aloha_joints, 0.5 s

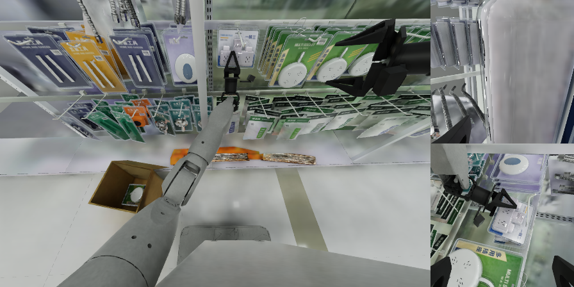R joints -6 -114 6 124 -14 25 8, 510 -243 982, 53 76 -37, 22 30 93, 89. L joints 38 -2 -30 -57 -74 25 -56, 788 -15 875, 52 0 85, 85 -2 -52, 57. Torso joints -609. Base. Camera 160 59 1164, 54 0 -84, 0 -100 0
[0.669, -0.042, -0.517, -1.001, -1.300, 0.436, -0.984, 0.63, -0.109, -1.989, 0.111, 2.159, -0.249, 0.441, 0.135, 0.99, -0.609, 0.000, 0.000, 0.000]

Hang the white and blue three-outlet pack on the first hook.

[0.648, -0.042, -0.536, -1.054, -1.315, 0.459, -0.941, 1.00, -0.109, -1.989, 0.111, 2.159, -0.249, 0.441, 0.135, 1.00, -0.609, 0.000, 0.000, 0.000]
